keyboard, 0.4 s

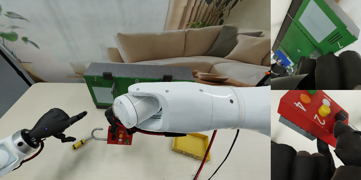R -92 448 228, -41 80 -44, 5 -46 -89, 22, tips -5 -137 190, -3 -165 188, -20 -127 109, -5 -129 101, 11 -124 92. L -261 440 268, 42 77 48, 37 -62 69, 95, tips -65 75 187, -56 184 194, -34 122 110, -15 126 104, -3 128 97. Camera 613, -1 70 71, 100 1 0

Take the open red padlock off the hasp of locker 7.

R> a7 f8 s37 k9 j4 x22 L> d13 r3 s5 k4 e1 l4
